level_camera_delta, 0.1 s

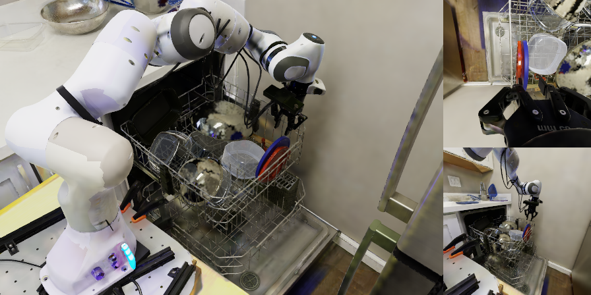R 207 862 1018, -16 99 0, -73 -12 68, 40. Camera 711, 0 68 73, 100 1 0

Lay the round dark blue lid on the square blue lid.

R510506509499501497499
